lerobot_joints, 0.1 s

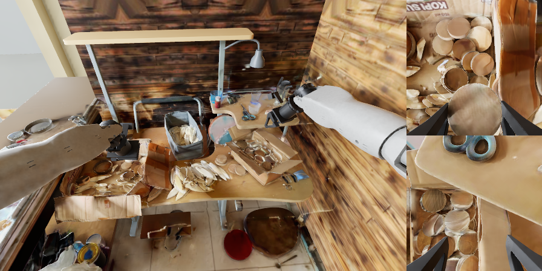R joints -77 -31 83 43 -60 -49 32, 872 -237 202, 37 34 -86, 52 -85 -10, 58. L joints 74 58 -89 -87 120 41 -44, 707 351 168, 42 5 -90, 3 -100 -4, 49. Torso joints -345. Base. Camera 154 58 733, 77 1 -64, 0 -100 -1
{"right_j1.pos": -76.9, "right_j2.pos": -31.2, "right_j3.pos": 83.2, "right_j4.pos": 43.4, "right_j5.pos": -59.9, "right_j6.pos": -49.2, "right_j7.pos": 32.2, "right_grip.pos": 64, "left_j1.pos": 73.9, "left_j2.pos": 57.7, "left_j3.pos": -89.1, "left_j4.pos": -86.7, "left_j5.pos": 119.8, "left_j6.pos": 41.3, "left_j7.pos": -43.7, "left_grip.pos": 55, "t1.pos": -345.0, "forward.pos": 0.0, "left.pos": 0.0, "turn_left.pos": 0.0}

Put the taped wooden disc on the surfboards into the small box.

{"right_j1.pos": -78.7, "right_j2.pos": -31.8, "right_j3.pos": 87.7, "right_j4.pos": 42.3, "right_j5.pos": -63.4, "right_j6.pos": -47.8, "right_j7.pos": 32.1, "right_grip.pos": 64, "left_j1.pos": 73.9, "left_j2.pos": 56.7, "left_j3.pos": -89.1, "left_j4.pos": -86.9, "left_j5.pos": 118.6, "left_j6.pos": 40.7, "left_j7.pos": -43.5, "left_grip.pos": 47, "t1.pos": -345.0, "forward.pos": 0.0, "left.pos": 0.0, "turn_left.pos": -0.1}
